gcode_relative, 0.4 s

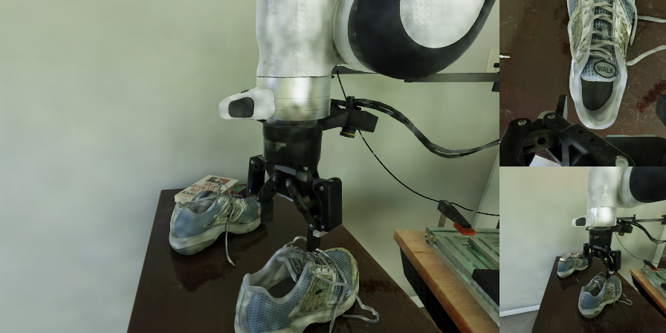R 436 20 158, -1 1 -100, -68 74 1, 88. Camera 468 382 393, 6 -94 -34, -100 -6 0

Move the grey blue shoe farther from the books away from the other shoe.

G91 G1 X0.4 Y0.0 Z-0.3 A0.0 B0.0 C0.0 S88.6
